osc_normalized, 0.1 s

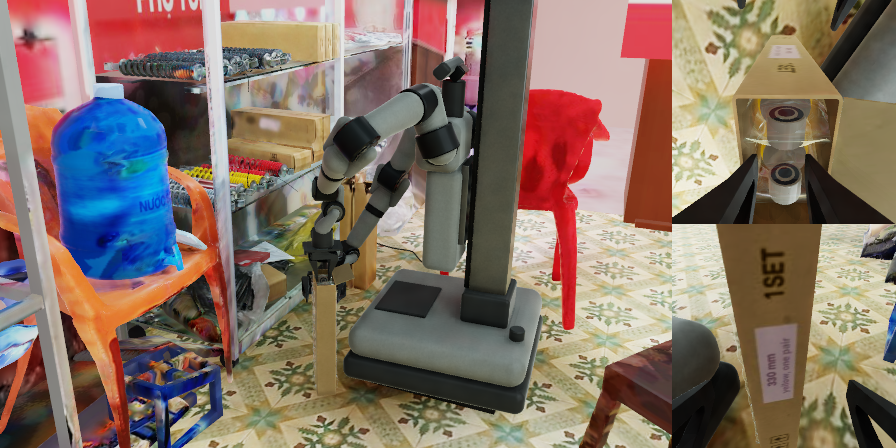R 301 133 227, -30 93 -21, 95 31 0, 84. L 263 216 341, 0 0 -100, -87 -50 0, 29. Camera -362 1679 1071, 35 -87 -34, -93 -37 0

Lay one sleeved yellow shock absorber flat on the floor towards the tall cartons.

[0.000, 0.000, 0.000, 0.000, 0.000, 0.000, -0.86, 0.000, -0.003, -0.007, 0.000, 0.000, 0.000, 0.31]
